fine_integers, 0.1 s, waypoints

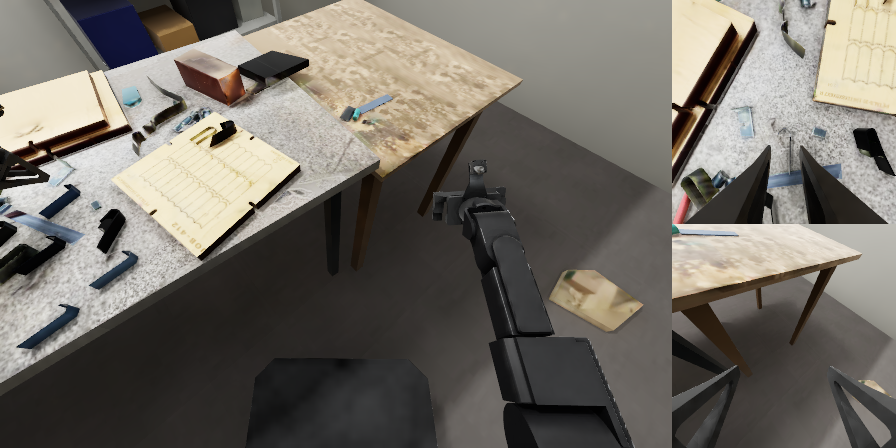R 610 -267 -50, 84 -8 -53, 1 -99 15, 100. L 552 585 80, 41 -22 -88, -46 -89 1, 32. Base. Camera 217 26 468, 51 0 -86, 1 -100 1
60985,-26730,-4967,26415,1154,14429,9959,55211,58470,7961,28570,-6903,7069,3172,0,0,0

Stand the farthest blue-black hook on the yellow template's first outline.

60986,-26730,-4963,26414,1154,14431,9939,53611,58460,5361,28575,-6832,6989,3202,-109,-47,1
